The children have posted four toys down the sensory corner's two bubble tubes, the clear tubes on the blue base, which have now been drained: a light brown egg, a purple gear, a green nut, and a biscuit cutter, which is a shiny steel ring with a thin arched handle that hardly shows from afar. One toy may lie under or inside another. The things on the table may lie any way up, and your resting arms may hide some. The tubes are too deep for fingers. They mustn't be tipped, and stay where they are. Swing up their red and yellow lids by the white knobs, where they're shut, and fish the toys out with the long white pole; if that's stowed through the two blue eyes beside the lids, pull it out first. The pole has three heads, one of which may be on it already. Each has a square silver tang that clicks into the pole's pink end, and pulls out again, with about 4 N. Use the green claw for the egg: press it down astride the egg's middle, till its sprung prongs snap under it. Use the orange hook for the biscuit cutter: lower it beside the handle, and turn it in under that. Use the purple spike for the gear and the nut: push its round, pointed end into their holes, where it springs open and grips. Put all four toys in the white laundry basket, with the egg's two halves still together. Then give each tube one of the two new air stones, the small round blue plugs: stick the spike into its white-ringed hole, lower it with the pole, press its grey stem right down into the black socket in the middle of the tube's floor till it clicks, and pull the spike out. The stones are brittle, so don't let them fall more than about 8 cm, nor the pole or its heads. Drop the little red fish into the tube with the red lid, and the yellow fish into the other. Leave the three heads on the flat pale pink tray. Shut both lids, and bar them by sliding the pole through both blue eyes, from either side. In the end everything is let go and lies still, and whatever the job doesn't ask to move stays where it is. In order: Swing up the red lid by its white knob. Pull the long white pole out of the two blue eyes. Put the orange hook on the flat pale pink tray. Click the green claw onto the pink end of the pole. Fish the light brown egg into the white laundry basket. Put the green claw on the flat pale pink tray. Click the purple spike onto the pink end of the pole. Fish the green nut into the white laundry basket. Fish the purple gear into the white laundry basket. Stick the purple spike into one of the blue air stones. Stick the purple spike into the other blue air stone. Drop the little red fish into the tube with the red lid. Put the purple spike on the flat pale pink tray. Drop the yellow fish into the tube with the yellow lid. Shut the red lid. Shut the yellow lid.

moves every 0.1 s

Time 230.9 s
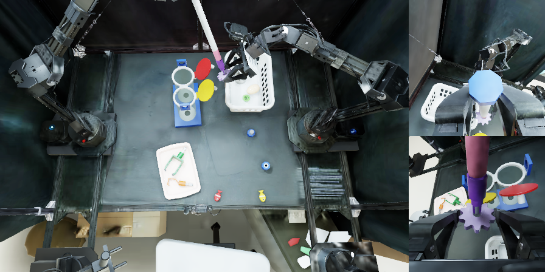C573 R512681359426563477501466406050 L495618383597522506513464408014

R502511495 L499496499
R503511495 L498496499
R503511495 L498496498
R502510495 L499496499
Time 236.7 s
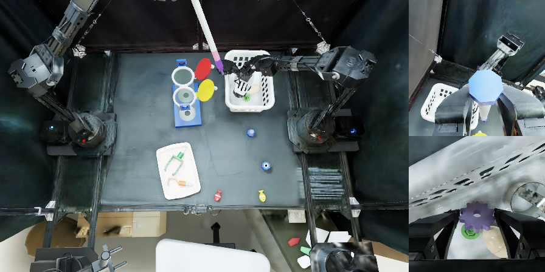C573 R535747379485599503461497408054 L495617383597522506513464407014

R503505499500500498509 L499498499
R502504499
R502504500 L499498499
R503505499
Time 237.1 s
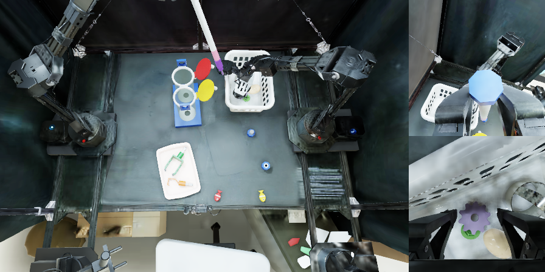C573 R535747379485599503461497408059 L494617383597522506513465407014

R502504499
R502504500
R502504500
R502503499
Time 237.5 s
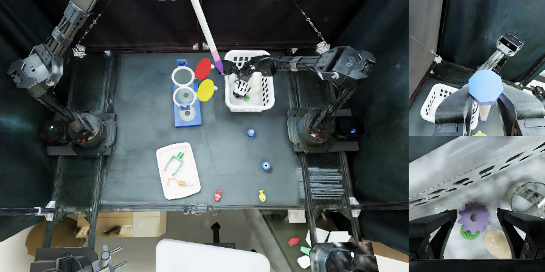C573 R535748379485599503461497408059 L494617383597522506513465407014

R502503499
R502503499
R502503499
R502503499
R502503499
R502503499
R501502499
R501502499
R501502499
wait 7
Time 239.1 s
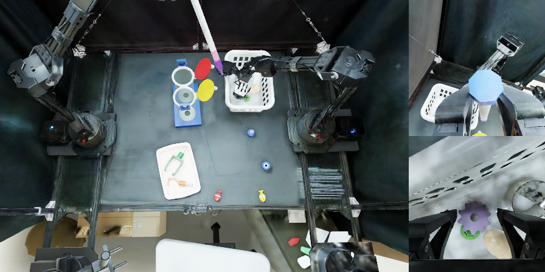C573 R535748379486599503461498408059 L494617383597522506513465407014

hold
R498486503 L504508505493502502490
R496471507 L507517509486504505490
R495457508 L509523513483505507490
R495450509501500503500 L509525512484505507490
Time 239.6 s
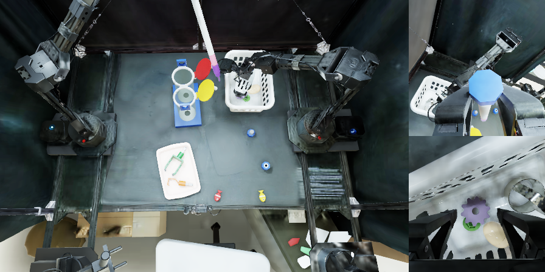C573 R536743378489599501462497408059 L495620384597525499512454412014

R497450507501501503500 L508522510486505506490
R498449506502501502500 L507520507486505505490
R498448504503502502500 L506521508486504505490
R498448502504502502500 L506520508486504505490
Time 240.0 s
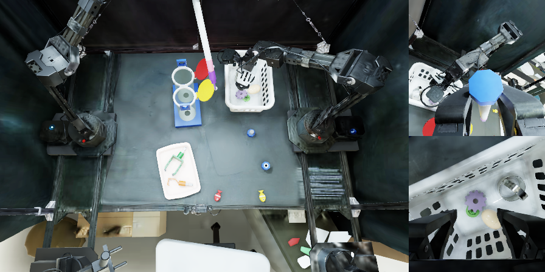C573 R536728379489599502461497408059 L496625387595530490510441420014

R497462502503501503500 L506515505490503504490
R505470493508503501500 L505518506489504504490
R512471484513507499500 L506522505485505505490
R512476483511506499500 L505520506487504504490
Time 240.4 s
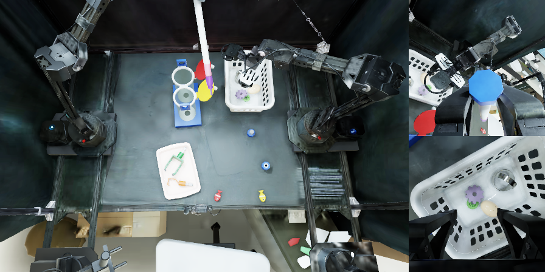C573 R538717376490599512454506411059 L497631389593532481510429430014

R510485476510503500500 L504521506488504504490
R510491471510504502500 L504522504487504504490
R508492465510503502500 L505525504486504504490
R504494462508501504500 L504525503485504504490
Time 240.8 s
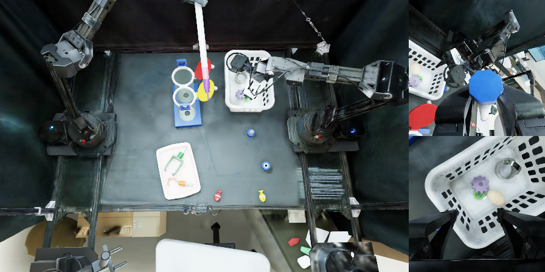C573 R542714364489597522449514415059 L498637391591532472510421440014

R504496462507500504500 L503530502484504504490
R504496462507500505500 L503531502484504504490
R502496476505499503500 L503524502489503504490
R502499475504498504500 L503524500488503503490
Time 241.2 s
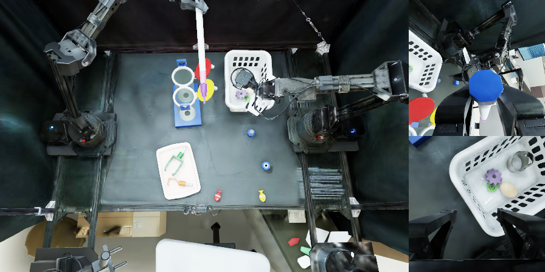C573 R543714351484595528448516416059 L499644391589530465510413452014

R502502472504500506500 L502526498486503503490
R501503462504499506500 L502531498484504504490
R500501475503498504500 L501523499489503503490
R503509479503497505500 L501524499489503502490
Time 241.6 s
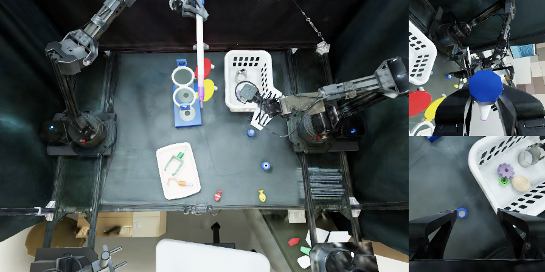C573 R544716340478593530447515416059 L499650391587527458511408463014

R505518480503499508500 L501527497486503502490
R504523472502496509500 L501531497484504503490
R505528476501494509500 L500532496484504503490
R507532485500495510500 L500532495484504502490
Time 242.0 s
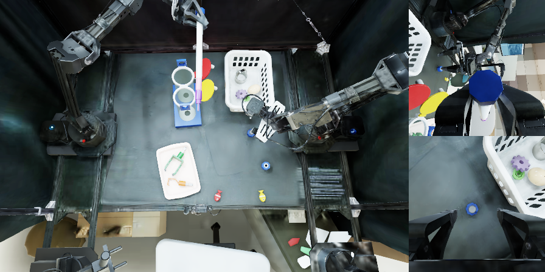C573 R546723332469590530448510415059 L499657390585522452512404476014

R508534491500496509500 L499529495485503502490
R505524494500496506500 L500523496488502501490
R504521497501496504500 L499520496490502501490
R504520500501497504500 L499519496490502501490
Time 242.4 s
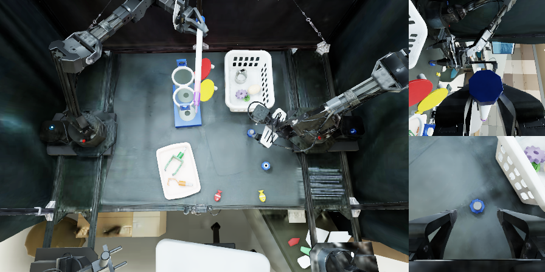C573 R549734329459587527450503414059 L499664388584516448512401490014

R504520501500497503500 L499519497491502501490
R504517501500496503500 L499516497492502501490
R503514501501497502500 L500515497493502501490
R503512502 L500513497494502501490
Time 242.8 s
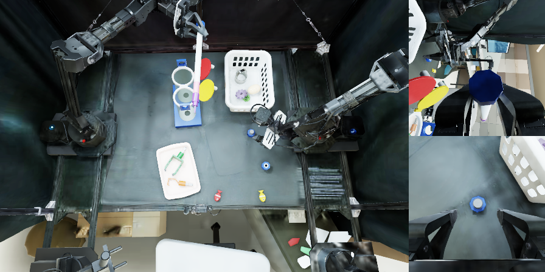C573 R550739329455586525452500412059 L498668388583513446513401496014

R502510501501498500500 L500511497495501501490
R502509502 L499510497495501500490
R502508502501498501500 L500510497495501500490
R502508503 L500510498496501500490
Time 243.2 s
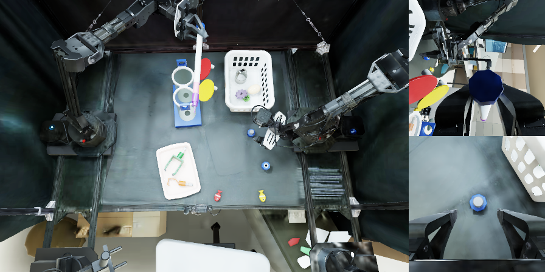C573 R551742329453585523453498412059 L498670387583511445513401499014

R503508502 L500511497496502501490
R502506502 L499509498496502501490
R502504502 L499507497496501500490
R501502502 L500506498497501500490
